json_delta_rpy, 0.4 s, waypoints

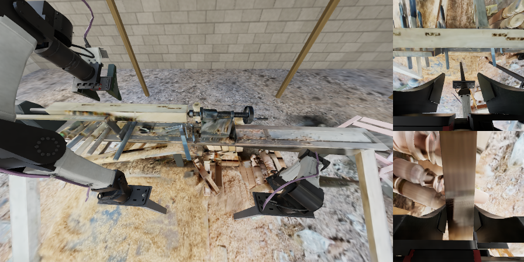R 204 -571 -430, 16 -43 -89, -94 -35 0, 57. L 279 378 323, 50 0 -86, 2 -100 2, 87. Camera -91 1 564, 65 5 -76, 6 -100 -2

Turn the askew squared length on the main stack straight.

{"right": {"position": {"x": 0.1, "y": -1.6, "z": 18.8}, "rotation": {"roll": -2.7, "pitch": -0.9, "yaw": 0.7}, "grip": 0.18}}
